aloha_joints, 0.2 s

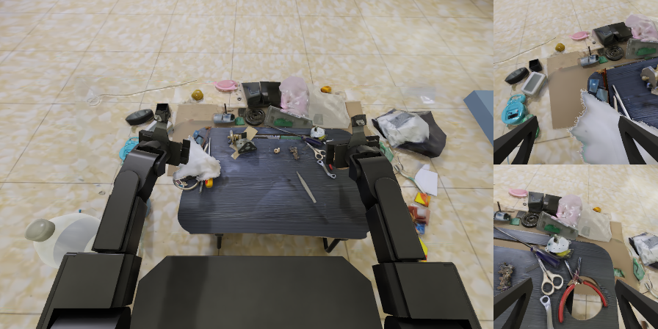R joints -3 9 1 -88 0 3 34, 594 -259 115, 84 -4 -54, 5 -99 15, 88. L joints 5 -10 -1 86 3 -10 -35, 603 238 113, 82 -7 -56, -18 -98 -13, 86. Torso joints 263. Base. Camera 217 24 633, 50 0 -86, 0 -100 0
[0.095, -0.179, -0.025, 1.505, 0.048, -0.167, -0.605, 0.86, -0.060, 0.158, 0.009, -1.535, -0.005, 0.053, 0.590, 0.88, 0.263, 0.000, 0.000, 0.000]

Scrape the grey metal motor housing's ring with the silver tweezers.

[0.122, -0.217, -0.059, 1.500, 0.103, -0.275, -0.617, 0.76, -0.018, 0.158, 0.012, -1.570, -0.027, 0.079, 0.588, 0.76, 0.263, 0.000, 0.000, 0.000]
